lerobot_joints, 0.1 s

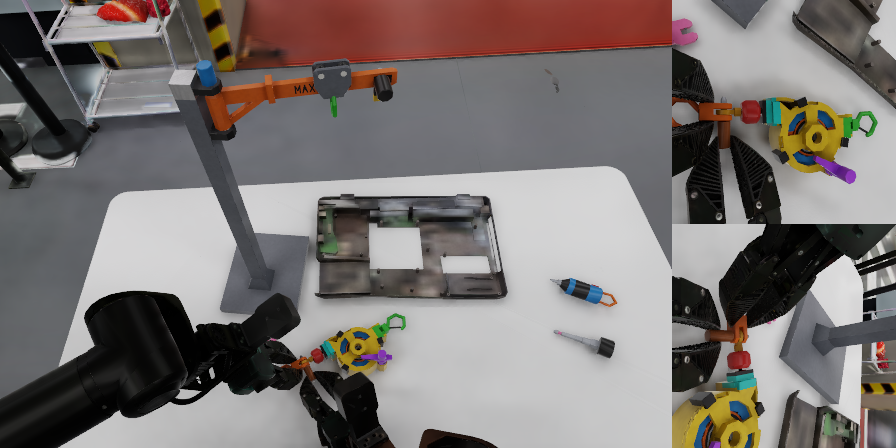R joints -18 -31 68 -111 -50 16 -40, 376 80 30, 70 48 -53, 49 -86 -15, 12. L joints -45 53 -62 -118 51 63 -9, 398 116 34, 21 -40 -89, -88 -48 1, 17. Camera 144 -2 845, 56 5 -82, 1 -100 -5
{"right_j1.pos": -18.1, "right_j2.pos": -30.8, "right_j3.pos": 68.2, "right_j4.pos": -111.0, "right_j5.pos": -50.0, "right_j6.pos": 16.2, "right_j7.pos": -39.7, "right_grip.pos": 12, "left_j1.pos": -45.3, "left_j2.pos": 52.7, "left_j3.pos": -62.4, "left_j4.pos": -117.7, "left_j5.pos": 50.6, "left_j6.pos": 63.2, "left_j7.pos": -8.5, "left_grip.pos": 18}

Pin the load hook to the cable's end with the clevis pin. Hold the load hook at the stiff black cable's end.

{"right_j1.pos": -19.3, "right_j2.pos": -29.3, "right_j3.pos": 69.5, "right_j4.pos": -111.6, "right_j5.pos": -47.2, "right_j6.pos": 19.3, "right_j7.pos": -44.0, "right_grip.pos": 0, "left_j1.pos": -45.0, "left_j2.pos": 52.1, "left_j3.pos": -62.6, "left_j4.pos": -118.0, "left_j5.pos": 51.5, "left_j6.pos": 63.6, "left_j7.pos": -8.2, "left_grip.pos": 0}
